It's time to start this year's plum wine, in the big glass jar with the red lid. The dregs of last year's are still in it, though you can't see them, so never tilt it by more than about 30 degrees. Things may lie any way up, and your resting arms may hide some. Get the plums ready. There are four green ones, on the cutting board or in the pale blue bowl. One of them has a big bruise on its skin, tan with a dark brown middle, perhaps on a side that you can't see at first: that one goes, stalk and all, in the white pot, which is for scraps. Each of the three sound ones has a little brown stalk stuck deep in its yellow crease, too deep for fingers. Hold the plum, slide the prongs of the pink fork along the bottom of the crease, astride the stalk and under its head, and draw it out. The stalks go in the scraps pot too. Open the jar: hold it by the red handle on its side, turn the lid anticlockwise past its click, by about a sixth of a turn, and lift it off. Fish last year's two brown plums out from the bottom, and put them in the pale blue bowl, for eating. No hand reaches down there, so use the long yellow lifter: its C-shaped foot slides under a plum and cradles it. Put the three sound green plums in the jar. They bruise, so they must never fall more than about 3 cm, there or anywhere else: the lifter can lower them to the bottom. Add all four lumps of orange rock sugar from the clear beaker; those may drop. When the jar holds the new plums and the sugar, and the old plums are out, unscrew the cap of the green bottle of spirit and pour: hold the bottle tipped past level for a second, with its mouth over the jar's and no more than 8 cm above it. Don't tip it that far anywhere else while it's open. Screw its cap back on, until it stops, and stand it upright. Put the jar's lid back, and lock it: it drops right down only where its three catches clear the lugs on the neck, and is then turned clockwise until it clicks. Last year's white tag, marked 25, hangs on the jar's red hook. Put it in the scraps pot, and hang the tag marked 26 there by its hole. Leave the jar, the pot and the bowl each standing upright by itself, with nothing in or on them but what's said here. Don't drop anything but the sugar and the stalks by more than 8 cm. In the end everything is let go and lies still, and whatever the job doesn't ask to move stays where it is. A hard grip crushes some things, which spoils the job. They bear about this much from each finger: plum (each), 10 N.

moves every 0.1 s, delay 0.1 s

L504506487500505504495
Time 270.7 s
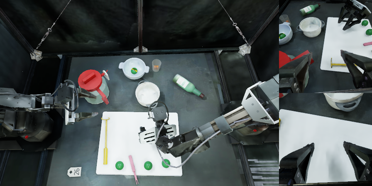C563 R512692305467576556594521528064 L461664319587547515516502401063

L509511474500511509495
L513514463500515512494
L516511459501516512494
L512505472501511507494
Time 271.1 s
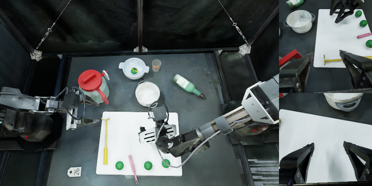C563 R512692305467576556594521528064 L463670311582557505505502400056

L512505472502511507494
L514506468502512508494
L512505471502511507495
L513504470502511507500
